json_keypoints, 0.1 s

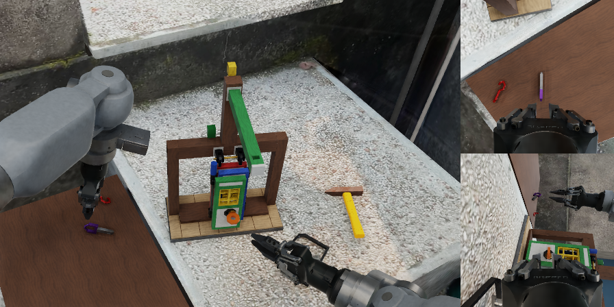R 571 -141 76, 63 77 -9, 0 12 99, 19. L 650 192 76, 2 19 -98, -100 7 -1, 22. Camera 2 3 869, 71 -10 -69, -7 -100 7
{"right": {"points": [495.4, -233.2, 87.3, 571.2, -143.1, 57.1, 571.2, -138.5, 95.7]}, "left": {"points": [647.0, 168.8, 193.7, 629.0, 193.2, 75.7, 670.6, 190.1, 76.1]}}

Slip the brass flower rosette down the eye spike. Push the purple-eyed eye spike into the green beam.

{"right": {"points": [485.5, -253.7, 108.0, 548.4, -162.9, 56.4, 545.4, -148.2, 96.2]}, "left": {"points": [646.9, 168.7, 193.6, 628.9, 193.1, 75.6, 670.5, 190.1, 76.0]}}
